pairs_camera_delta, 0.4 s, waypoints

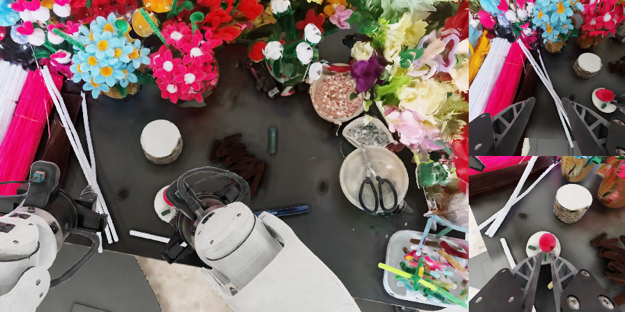R -73 84 1057, -37 -14 92, 70 -69 18, 14. L -234 49 996, 10 -31 95, 98 18 -4, 45. Camera 1059, 0 -26 -97

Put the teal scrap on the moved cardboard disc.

R: position x=+15 y=+3 z=-30 rotation rx=+0.0 ry=+0.2 rz=-0.1 grip=+16 | L: position x=+0 y=+0 z=+0 grip=+1
